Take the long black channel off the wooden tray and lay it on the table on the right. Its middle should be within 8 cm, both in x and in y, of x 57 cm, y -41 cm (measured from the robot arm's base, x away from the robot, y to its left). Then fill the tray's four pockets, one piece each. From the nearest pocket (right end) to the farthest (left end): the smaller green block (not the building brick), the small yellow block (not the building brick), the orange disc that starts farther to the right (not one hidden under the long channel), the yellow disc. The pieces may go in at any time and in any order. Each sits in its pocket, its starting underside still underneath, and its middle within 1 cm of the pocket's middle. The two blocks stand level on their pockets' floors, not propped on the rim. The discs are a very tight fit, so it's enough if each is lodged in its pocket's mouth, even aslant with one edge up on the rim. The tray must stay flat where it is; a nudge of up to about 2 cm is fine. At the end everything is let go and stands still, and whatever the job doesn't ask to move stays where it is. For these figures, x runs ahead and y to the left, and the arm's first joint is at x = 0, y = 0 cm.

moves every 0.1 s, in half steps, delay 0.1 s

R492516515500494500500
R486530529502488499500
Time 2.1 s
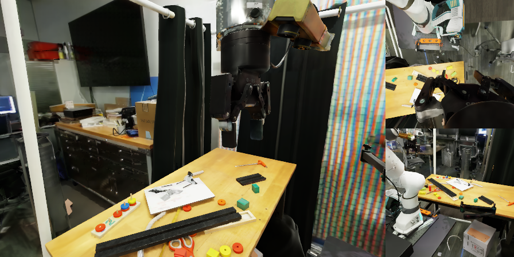C514 R523529323501599485432489428083e632467286

R475550549502480501500
R471564565504474501500
R473560564504474499500
R474562566504472499500
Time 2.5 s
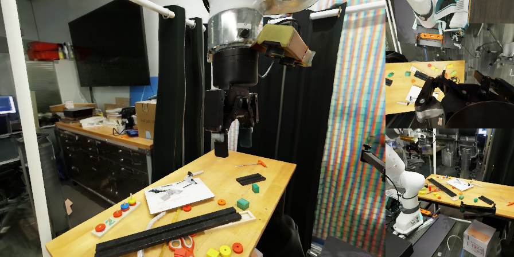C514 R519537329502599486439490421083e628465289

R471560569504472501500
R470564574504470501500
R478548559504476501500
R478550559504476501500
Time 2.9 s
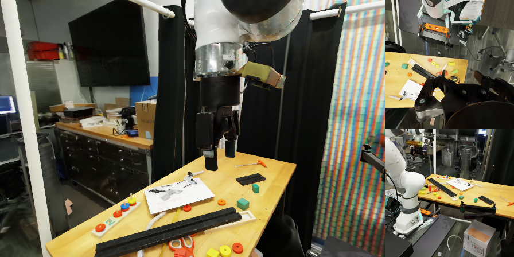C514 R515546338503599488450491414083e621462295

R475552562504474501500
R471558569505470503500
R478546559504476501500
R477550561504476501500
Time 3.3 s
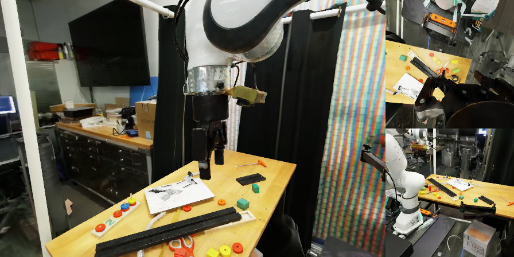C514 R511554345504599490460492409083e615461300

R471550565504474501500
R467556572505470503500
R472542561504476501500
R471546563502476501500
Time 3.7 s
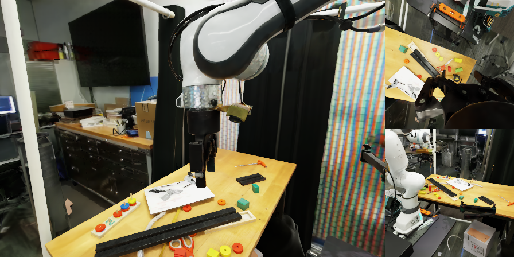C514 R509561352504600492469493405083e609460304

R466548567504474501500
R464554574505470503500
R470544561504476501500
R469546564502476501500
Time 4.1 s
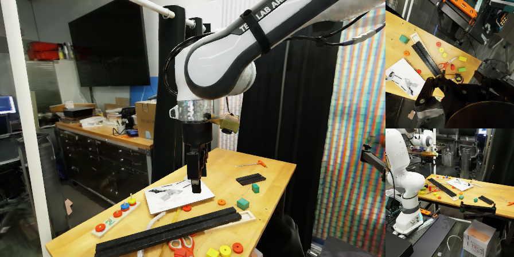C514 R504570361504600494482494402083e601461311

R466548569503474503500
R462554576505470503500
R469544564504476501500
R469548564504476501500
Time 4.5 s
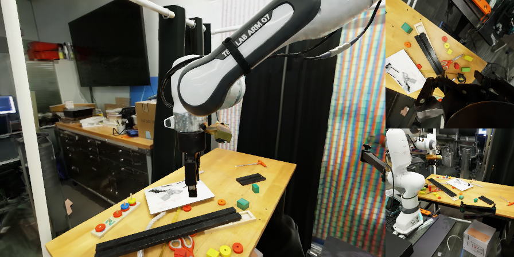C514 R501578368504600495493495400083e593462317

R466552567503474503500
R462556574503470503500
R469546564503476503500
R469550564504476501500
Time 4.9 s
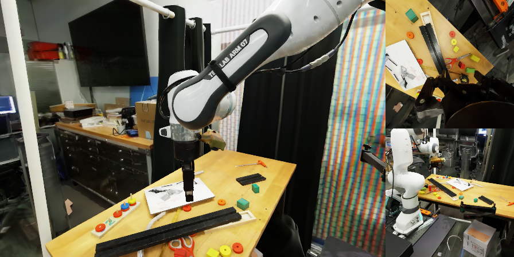C514 R497586376503600496505496400083e586465324

R468556566505472503500
R464562569505470503500
R472550559503476503500
R473556556503476503500
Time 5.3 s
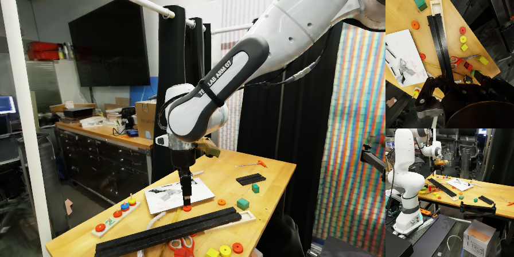C514 R493594383502600497516497401083e580469330

R474556552503476503500
R476556547505476503500
R479552542504478501500
R483536534502484501500
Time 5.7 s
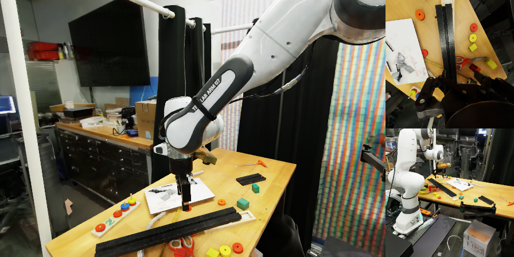C514 R491603388501600498526498403083e574473335

R487528527502486501500
R490522524503488503500
R491520519505490503500
R494520516504492501500
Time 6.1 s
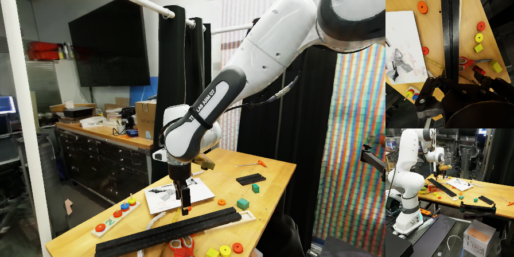C514 R490608390501600498530498405083e572475338

R494518516502492501500
R494518514502492501500
R494518516502492501500
R494516516502492501500
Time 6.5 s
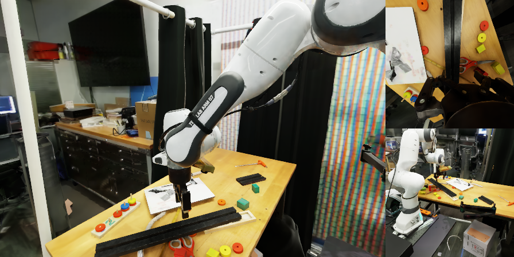C514 R490611390501600498532498405083e570477339

R494510516502492501500
R494504516502494501500
R496500516502496501500
R496496514504496501500
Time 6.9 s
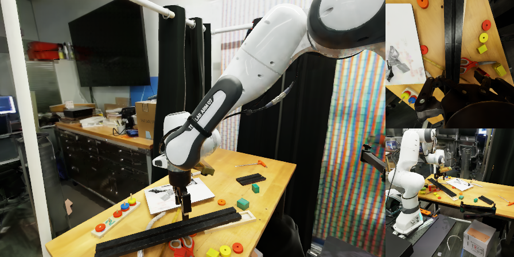C514 R489613390501600498533498406083e570478340

R496496514504496501500
R496496514
R497498511
R498500509
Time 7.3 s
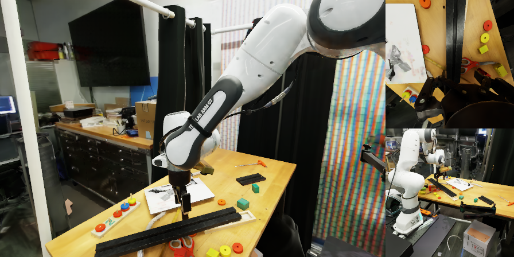C514 R489612391501600500534499406083e570478340

R499502504
hold
hold
hold
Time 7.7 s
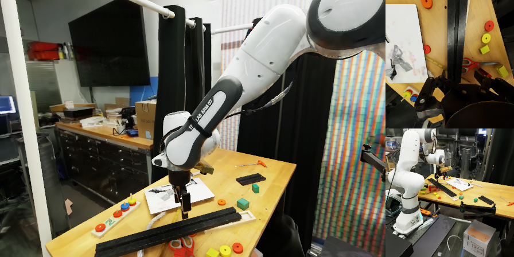C514 R489612392501600500535500406083e569478341

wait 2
R504520505
R507542508
R510564512
R509574510
R507572508
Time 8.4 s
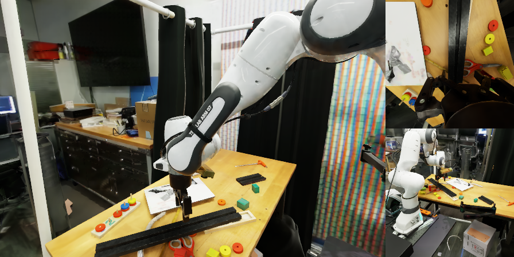C514 R490619393501600500535500406083e567481343

R504556507
R500542506
R499532504
R497526503
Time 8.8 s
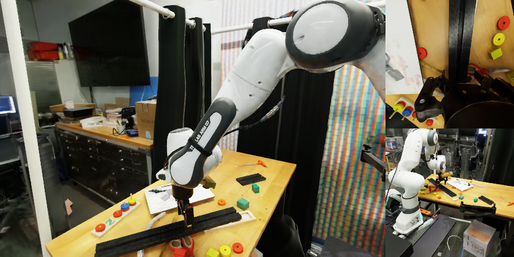C514 R491627394501600500535500406083e564485346

R499522502
R499520502
R499520502
R498520501
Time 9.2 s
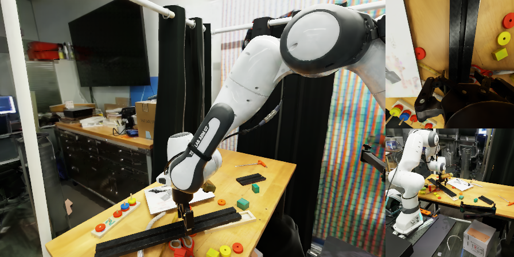C514 R491631394501600500535500406083e563487347

R500518500
R500512500
R500506500
hold
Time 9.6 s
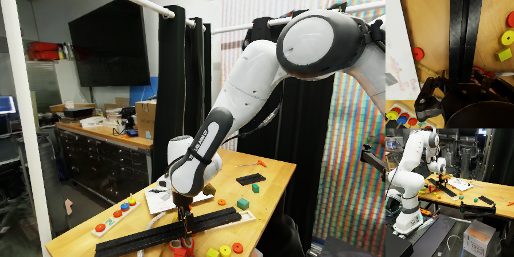C514 R491633394501600500535500406083e562488348

hold
hold
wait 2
R500500500500500500460
R500500500500500500460
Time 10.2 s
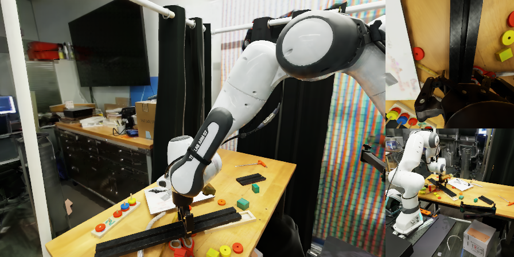C514 R491633394501600500535500406081e562488348

R500500500500500500460
R500500500500500500460
R500500500498500501460
R500500500498500501460
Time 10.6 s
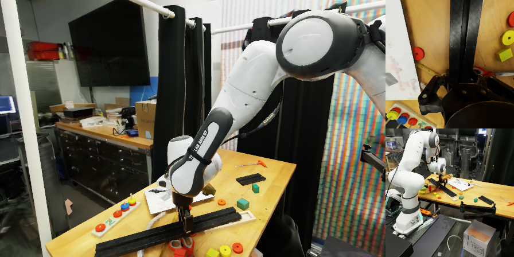C514 R491633394501600500535500406063e562488348

R500500500498500501460
hold
hold
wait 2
R499482496
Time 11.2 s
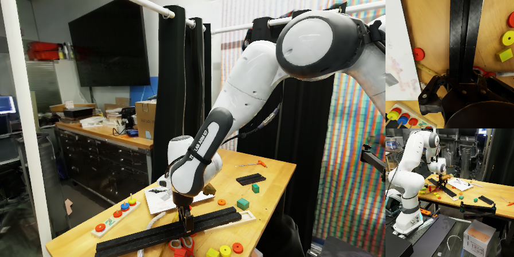C514 R491633395501600500535500406063e562488348

R499462496
R498434494
R500408494
R503392491
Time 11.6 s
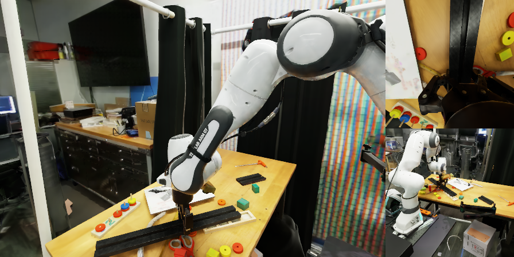C514 R490629396500600500535500406063e564486348

R507386488
R508414485
R511444482
R513470481
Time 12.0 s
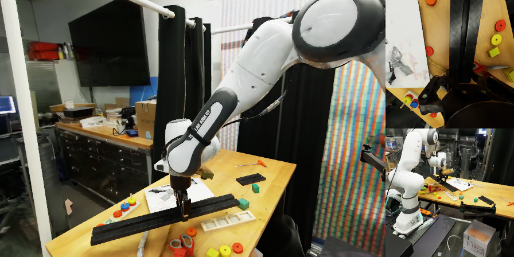C514 R489617397500600501535501406063e567482345

R515484479
R515486479
R511486482
R510484484
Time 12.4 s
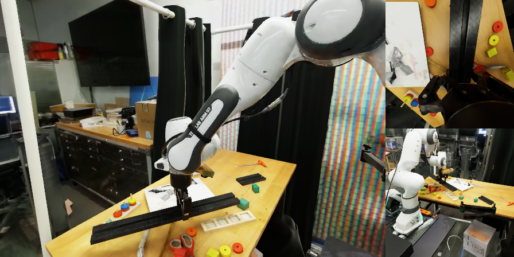C514 R490617396500600500535500406063e568481344

R507484489
R504488493
R503492497
hold
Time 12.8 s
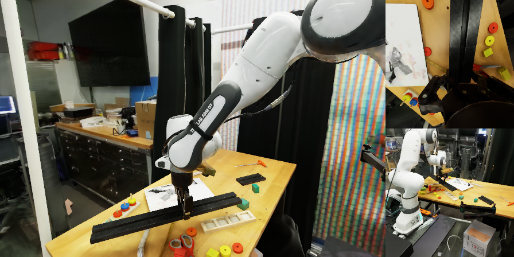C514 R491615394500600499535499406063e569479343

hold
R498506501
R497504503
R497504503
R497504503
R497504503
R497504503
R497504503
R497504503
R497504503
R497504503
R497504503
R495504504
R495502504
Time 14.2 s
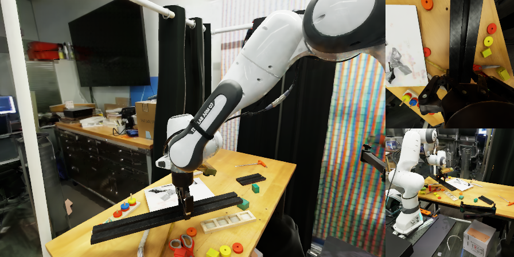C514 R491615394501600499535499406063e570479342

R495500504
R495500504
hold
hold
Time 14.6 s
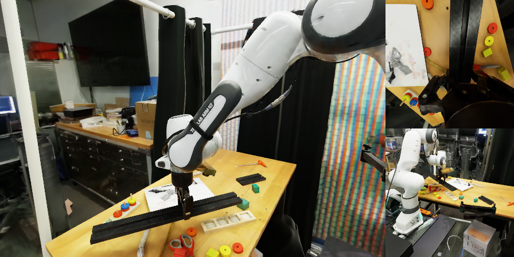C514 R491615394500600499535499406063e569479343

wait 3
R519500513502498499490
R537500526502494499490
R559500543502492499490
R576500552501490502490
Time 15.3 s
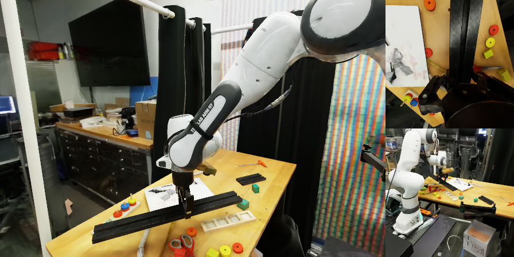C514 R493616397501600500537499407063e570479344

R575498547501490502490
R580494545501490502490
R581490540501490502490
R585488541501488502490
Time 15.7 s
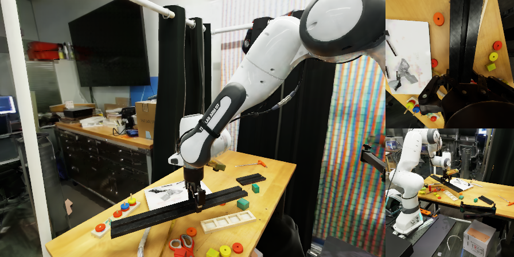C514 R503617407501600500541499409063e573479347

R566484526501492502490
R568484525501492502490
R571484529501490502490
R581484534501488502490
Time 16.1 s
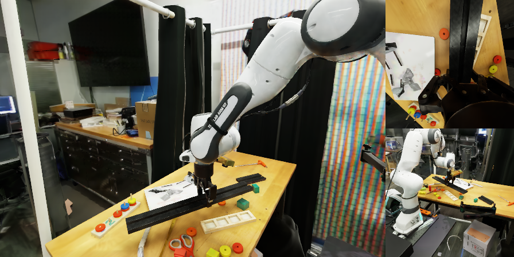C514 R512617414501600500546499411063e577479349

R568484524501492502490
R571484527501492502490
R571484529501490502490
R579484535501488502490
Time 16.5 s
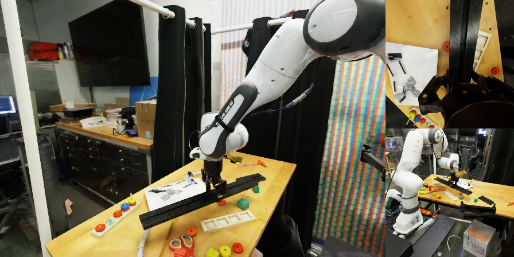C514 R521617420501600500549499413063e580478351

R564484525499492502490
R569486527499492502490
R571486529501490502490
R577486535500488500490
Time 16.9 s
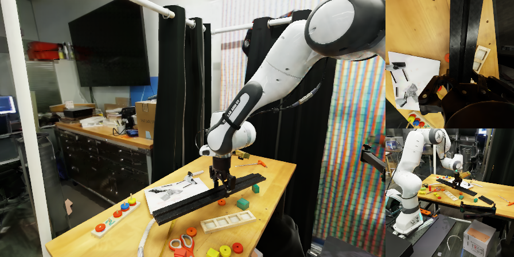C514 R531617427501600500554500416063e584478353

R562486525500492500490
R563486529500492500490
R565484535501490502490
R573484543499488502490
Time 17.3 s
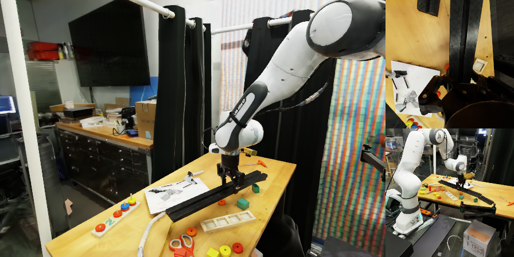C514 R540617433501600500557500418063e586478354

R558486533499492502490
R561488536498492501490
R563492535498490501490
R569494542498488499490
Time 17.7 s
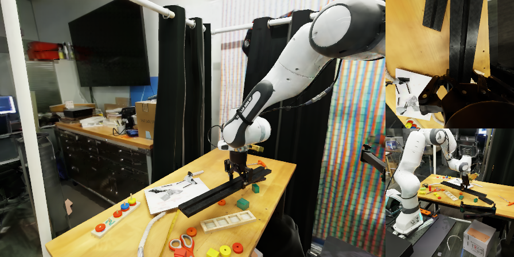C514 R551616440500600501562501421063e591478356

R555496531496490499490
R559500537496492499490
R560500540496490499490
R569502548496488501490
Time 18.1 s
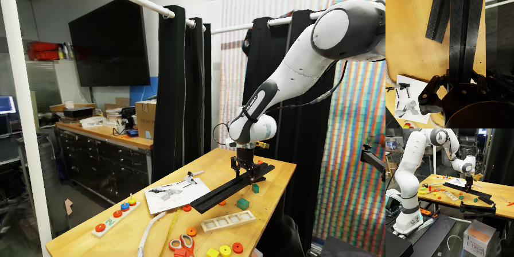C514 R560615447500600502565501424063e594479358

R555502536496492501490
R558502539496492501490
R560502540496490499490
R566500547496488499490
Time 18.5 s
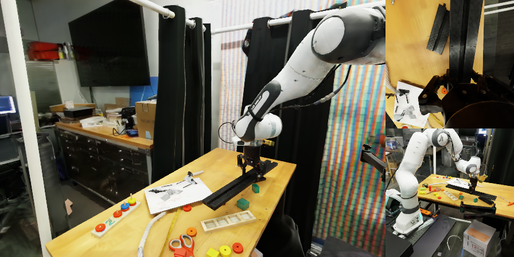C514 R569615454500600502569501428063e597481361

R553500536496492499490
R558502539496492501490
R561502542494490502490
R569502548494488502490
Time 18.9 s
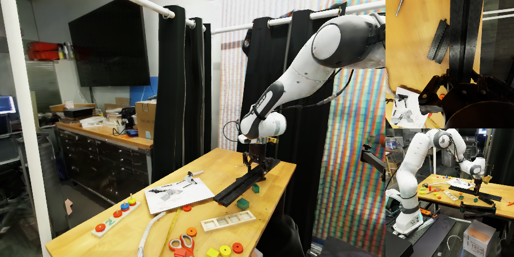C514 R578615460501600502572501431063e600483365

R555502538494492502490
R556502542496492501490
R557502543496490501490
R565502549496488501490
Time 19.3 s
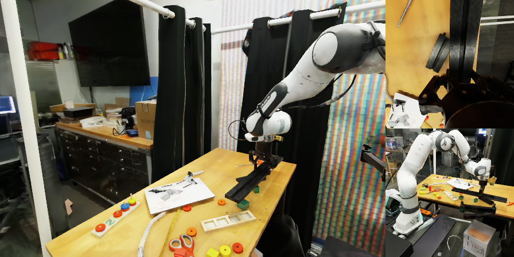C514 R588615467501600502576501435063e603486368

R553502538496492501490
R558504541496492501490
R561504544494490502490
R569502550494488502490
